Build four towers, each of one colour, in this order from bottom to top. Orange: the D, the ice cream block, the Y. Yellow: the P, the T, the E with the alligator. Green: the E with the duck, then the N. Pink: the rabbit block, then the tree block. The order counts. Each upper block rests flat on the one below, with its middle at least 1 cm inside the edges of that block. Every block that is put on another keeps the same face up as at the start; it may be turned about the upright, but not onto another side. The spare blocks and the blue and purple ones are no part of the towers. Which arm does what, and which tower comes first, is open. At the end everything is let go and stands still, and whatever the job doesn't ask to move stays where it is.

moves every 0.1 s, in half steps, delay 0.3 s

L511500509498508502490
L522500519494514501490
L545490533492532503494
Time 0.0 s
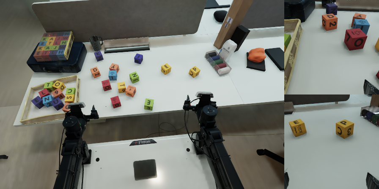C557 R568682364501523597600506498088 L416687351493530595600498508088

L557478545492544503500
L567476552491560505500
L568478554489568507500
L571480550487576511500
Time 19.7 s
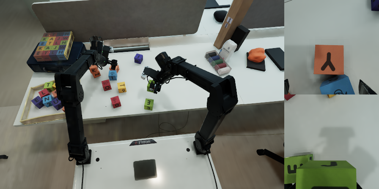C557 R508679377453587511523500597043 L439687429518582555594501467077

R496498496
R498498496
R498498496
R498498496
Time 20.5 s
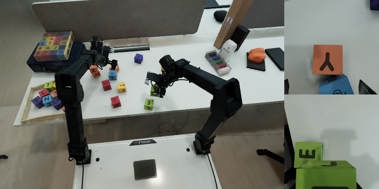C557 R510681373452587507516501599043 L439688429519582554594500467077

R482508484 L510518519
R466516466500502500490 L518536540
R458538459 L521554547
R464554466502508498490 L517556544
R476562481504508498490 L510546539
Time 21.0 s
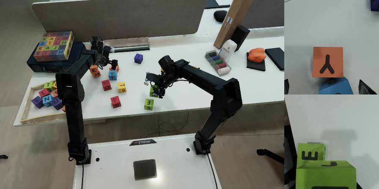C557 R508682371451587505515502599043 L440690431519582554594500466077

R487558494504506500490 L506538533
R493542507504506500490 L502522520
R497532506 L501510512
R499520506502502498536 L499500510504498500460
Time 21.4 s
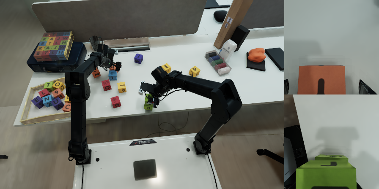C557 R502693364451587506516502599043 L444702438520583552594499465077

R502518502502502496536 L497500506502498500460
R504516500500502496530 L498500504500498500460
R502504502502502498511 L498498504502498500460
R502478504 L498498504502498500460
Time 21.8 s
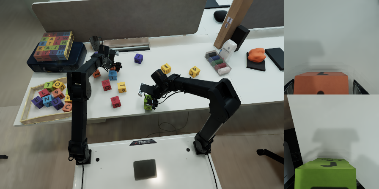C557 R501695364450586507517502598057 L444704439520582553594500465054

R502452504 L498494504502498500460
R492420515502498500500 L498468504502498500460
R483402522500494500500 L498444502
R461426544499486506500 L487412488500484500490
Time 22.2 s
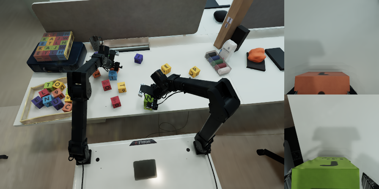C557 R501694364451587507517502599077 L444704439520582553594500465043

R443458560499478510500 L475392475500468500490
R432500571499472512500 L467396468502448500490
R425514576498470516500 L464414466502434500490
R423530576498468518500 L460436459498426500490
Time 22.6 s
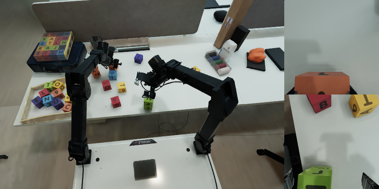C557 R494676372446584506512500599077 L443694438517583554596500471043

R425534574498468518500 L457448455498422500490
R434538565498474516500 L453444452500426500490
R444542554497478512500 L451440452502430500490
R462536532497486508500 L458452459502448502490
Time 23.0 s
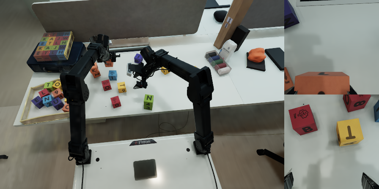C557 R480679388438578495494501600077 L438679432494582556600501509043

R480534516498490504500 L464464464500462502490
R491518505 L478480477500480502490
R496506502 L487486488502490502490
L493490495
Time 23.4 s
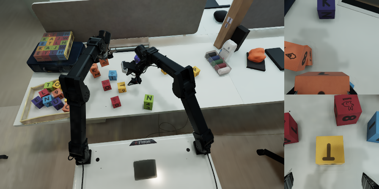C557 R470687398433573486482502598077 L431670425474582551590501544043

L492490497
R500504498 L492490497
R500504498 L492490497
R500504498 L494492497
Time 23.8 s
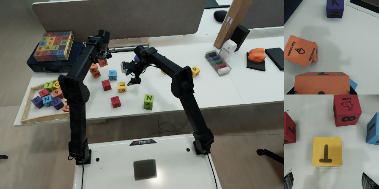C557 R469688399433573486480501598077 L430669424472583549587501549043

L498498500
L500500500
hold
hold
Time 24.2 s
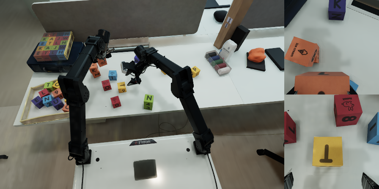C557 R469688399433573485480502598077 L429668423470582549587502550043

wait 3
R472526495 L462506514
R447550490 L425512526
R435568487 L407528536
R439570489 L411544536
R464554502502502500500 L449552526498506498490
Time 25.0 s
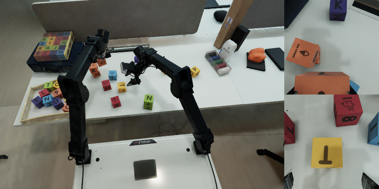C557 R467691398433572485480502598077 L426668424469581549586502550043

R481542506 L480552518498508498490
R493518509 L499538512500506498490
R495506507 L503526510
R497500506504502498460 L505514509502504498536
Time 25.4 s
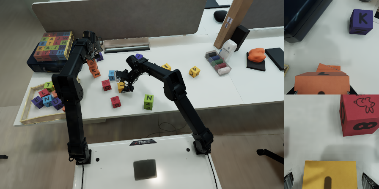C557 R457705395433572482478504598077 L410676429468582548586503552043

R497500506502502498460 L506508505500504498536
R498500504502502498460 L504504504500504498529
R500500504502502498460 L504500502500504498509
R500498502502502498460 L511486495
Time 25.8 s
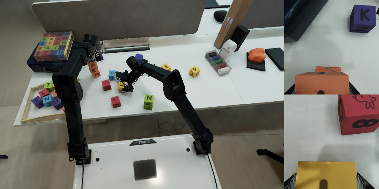C557 R457706396433572483478503598055 L410679429469582548586503551058

R500496502502502500460 L516470486
R515474506502500500460 L526458463
R531450510 L538452446
R571430516502506500490 L546468433500502498500
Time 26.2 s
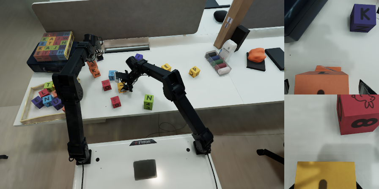C557 R457706396433572483479503598043 L410679429469582548586503551077

R600420521502512502490 L546488429498502498500
R622432526502522502490 L546502429496504498500
R626446522500528502490 L546506431498504498500
R624460524502534504490 L546510433498504498500
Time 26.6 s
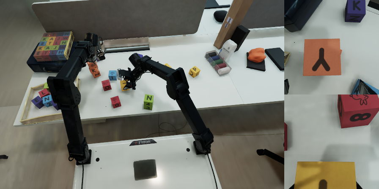C557 R465699397434573485482503598043 L417671418470582549587503549077

R622464524504538504490 L546512435498506496500
R626468528504542504490 L546516435498506496500
R627472531504544502490 L546520435498506496500
R630474529502546500490 L548522433498506498500
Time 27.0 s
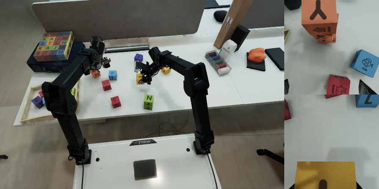C557 R494689402432573501505504600043 L428672402473584547589503545077

R632476527502548500490 L546524433498506498500
R630476527502548500490 L546524433498504496500
R630478527502548500490 L546526435496504496500
R632478527502548500490 L546526433496504498500
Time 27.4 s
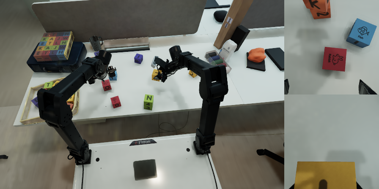C557 R516685406435573519531503595043 L436676390476585547591503541077

R632478525502546500490 L544530433496504498500
R632482525502542500490 L542532430496504498500
R632484525502538500490 L542534432
R626492522502532500490 L539536438498502500500
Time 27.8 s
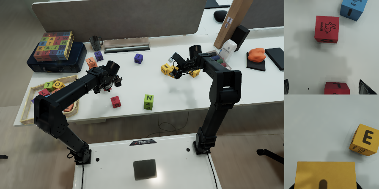C557 R542682410444574538559503581043 L445680377480586546593502537077

R617494519502526500490 L534538446498502500500
R579508513502516502490 L520532464
R545516507500508502490 L510526481
R513508506 L503516494
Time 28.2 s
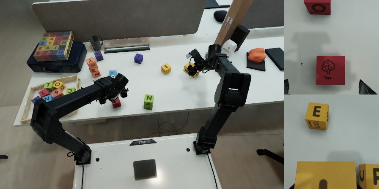C557 R567679414456573552577501564043 L453686364482587545594503534077

R504502502 L500508498
R498496504 L500504500
R498496504 L498504498
R498496504 L498504498
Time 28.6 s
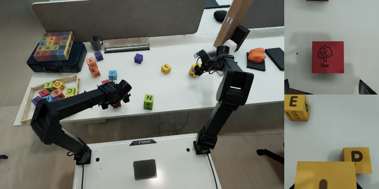C557 R576682415460574554581502558043 L455689360482587545594502534077

R498496502 L498506498
L498504500
hold
hold
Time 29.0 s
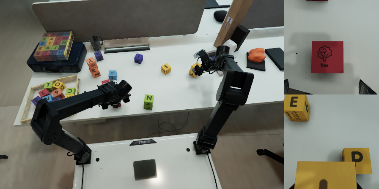C557 R576682415459574554581502559043 L455690360482587545594502534077

hold
R511506529 L496526518
R523512559 L492552537
R529530568 L491566541
R527544561 L495566540
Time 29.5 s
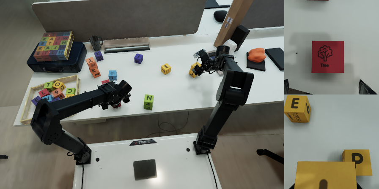C557 R576681416458573554581502559043 L455690360482587545594502534077

R516548540 L501554526
R509546523 L502542514
R505530511 L506522505
R504520504 L508510501
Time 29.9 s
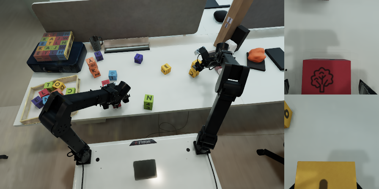C557 R581690429458573554581503559043 L452704368480587545593504535077

R502510500502498500536 L506504501498502496460
R500506500500498500536 L504504498496500498460
R500502498500500500530 L504504498496502498460
R500498498500500500510 L504502498498502498460
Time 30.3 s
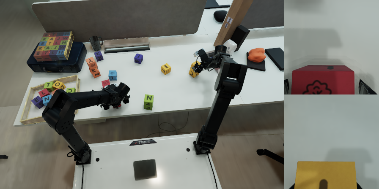C557 R581693431458573554580502559045 L452706368481587545594503535070

R500468498 L504500498498500498460
R498436498 L502498498498500498460
R474398497496502498500 L500476500498500498460
R448378494493504495500 L500454502
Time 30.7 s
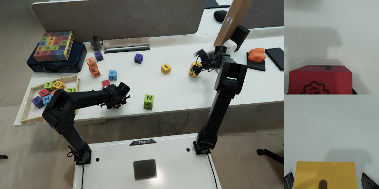C557 R581693431458573554580502560077 L453707368481587545594502535043

R403418489485506492500 L487430525
R373464486479508490500 L473420545
R365514485475510487500 L459426562500502504490
R370534489476512485500 L456438569500506504490
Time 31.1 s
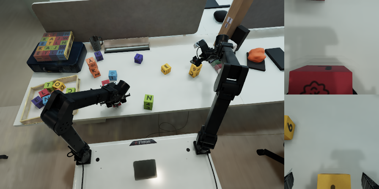C557 R572672432460574554580500560077 L453699370483588544594501535043

R398560494480514486500 L458454570498508502490
R418582495481512486500 L460464568496508502490
R458576497489510489500 L472476551498506502490
R490558501495510491500 L482484534
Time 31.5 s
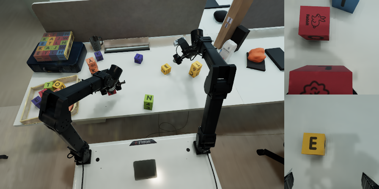C557 R547676430466583545581502559077 L446688382483588545594501535043

R507526505500508496500 L492492513
R509508507502506496500 L497496506
R507502505
R508502501
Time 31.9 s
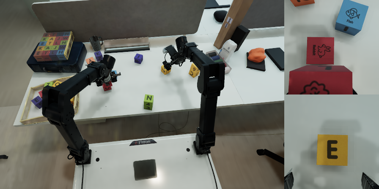C557 R538688428471587539583502556077 L441684391483588545595501533043

R508502501
R508502501
R506502501
hold
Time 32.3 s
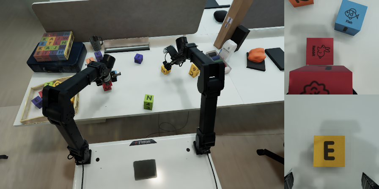C557 R539689429472587540583501555077 L441683391484588544595501532043

hold
hold
hold
R488524517 L488504517
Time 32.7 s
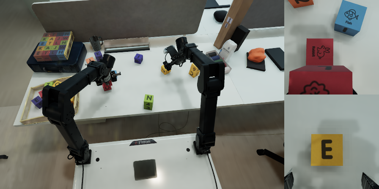C557 R539689429473587541584500554077 L441683392484588545595501532043

R474550533 L476510535
R467570539 L469526545
R470570535500498502500 L473536545502498500490
R481550528 L484540530
R490536519 L494538519
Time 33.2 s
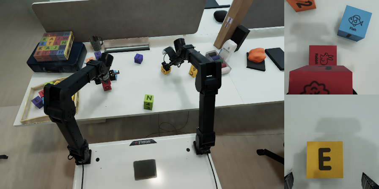C557 R537696433474588540584500554077 L437685395483588544595502532043

R493516509 L501528510
R493506505 L503520506
R494502499500498500460 L502510504502502498536
R494504499498498500460 L502504502500502498536
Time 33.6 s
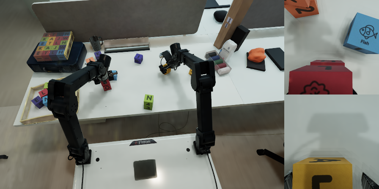C557 R534705437473588540584501554077 L434692400482588543594502533043

R494504499498498500460 L502500502500500500529
R496504498498498500460 L502498500500500500509
R496500496500498500460 L500480500
R496498498500500500460 L500464500
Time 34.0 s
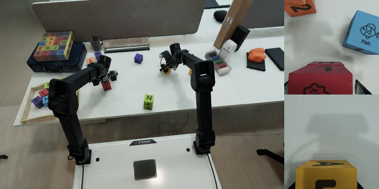C557 R534706437473587541584500554044 L434694401483588544594502533072

R503472490500500500460 L500438498
R510446483 L499420494
R536414470 L499416492
R556394464502498500490 L499424490500502500500
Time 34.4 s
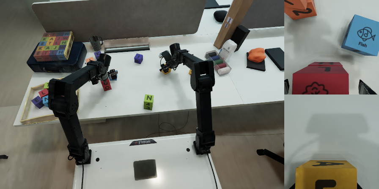C557 R534706437473588540584501554043 L434690401483588543594502533076

R576396454500496500490 L497448490
R584406449498494500490 L497462492
R587420443498492502490 L501482492
R589424444498490502490 L503492494
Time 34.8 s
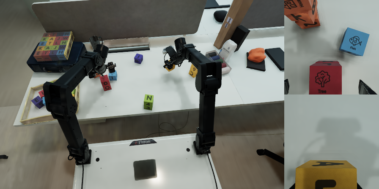C557 R541690432473587541584500555043 L434676401483588545595501533076

R587432445500492502490 L500496496
R582440449500492502490 L500494498
R559466462500492502490 L502496498
R535492474500494502490 L502496498
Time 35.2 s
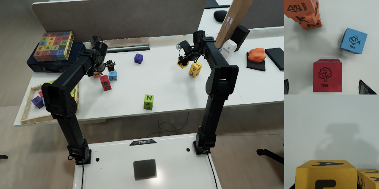C557 R559675423472587540583501556043 L434673400483588544595502532076

R510500485
R501498492
R496492498
R496492498
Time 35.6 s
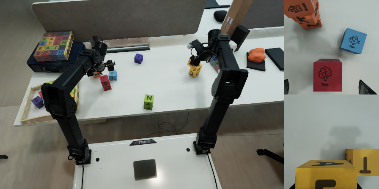C557 R570670417471588538581501558043 L434672400484588544595502532076

R496494500
R496494500
R498494500
R498496500
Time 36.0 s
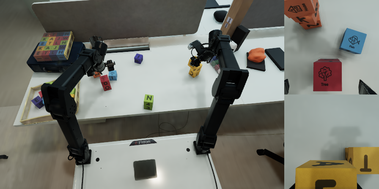C557 R570670416471588538581501558043 L434672400484588544595502532076

hold
hold
hold
hold
